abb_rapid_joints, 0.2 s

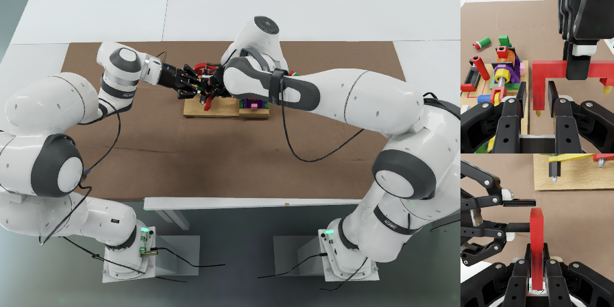R joints 64 0 -19 -113 25 134 35, 409 89 246, 3 49 -87, -6 -87 -50, 15. L joints -16 -10 -3 -134 -70 114 118, 452 112 229, -5 -87 -50, -100 6 -1, 28. Camera -179 1 1049, 42 2 -91, 0 -100 -2
T_ROB_R: MoveAbsJ [64.3,0.3,-19.5,-113.3,25.0,134.0,35.1], vmax, fine, tool0;
T_ROB_R: g_MoveTo 14.7;
T_ROB_L: MoveAbsJ [-16.4,-9.8,-3.3,-133.7,-70.5,113.7,117.9], vmax, fine, tool0;
T_ROB_L: g_MoveTo 28.0;

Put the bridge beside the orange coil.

T_ROB_R: MoveAbsJ [64.3,0.0,-19.4,-113.4,24.9,134.1,35.2], vmax, fine, tool0;
T_ROB_R: g_MoveTo 0.0;
T_ROB_L: g_MoveTo 27.6;
